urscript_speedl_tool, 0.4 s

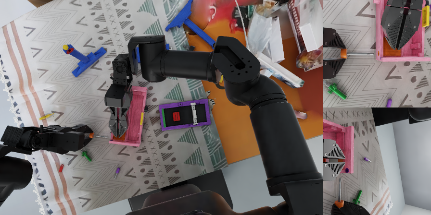R -145 752 -92, -11 51 -86, -99 -1 12, 6. L -262 773 -104, 29 96 -4, -13 0 -99, 18. Camera 808, 1 100 -1, 100 -1 0

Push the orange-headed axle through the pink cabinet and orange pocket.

speedl(in_tool([-0.001, -0.002, 0.001, 0.00, -0.01, 0.00]), a=5) # right
rq_move(255) # right
speedl(in_tool([0.000, 0.000, 0.000, 0.00, 0.00, 0.00]), a=5) # left
rq_move(255) # left
